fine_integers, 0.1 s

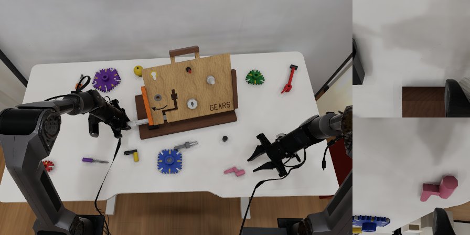R 210 -220 59, -26 61 -75, -92 -39 0, 30. L 361 233 46, 6 -27 -96, 98 21 0, 22. Camera 14 -10 873, 41 6 -91, 2 -100 -6
21037,-21971,5906,-21882,14442,8289,2959,36095,23340,4584,18279,22660,-2645,2153

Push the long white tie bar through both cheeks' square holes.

21051,-21971,5917,-21881,14439,8284,2940,36413,22117,4481,18455,22503,-2589,0
